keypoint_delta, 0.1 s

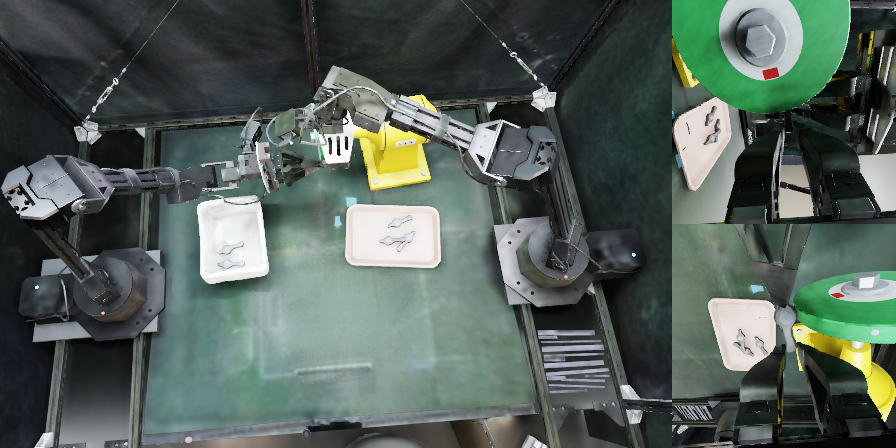R 0 852 435, 4 100 -9, -4 9 100, 11. L -56 862 424, 99 1 15, 0 -100 6, 8. Camera 1044, -1 95 32, 100 1 0

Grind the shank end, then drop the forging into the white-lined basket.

R499500502496501515496498492 L499499503499508501499492503
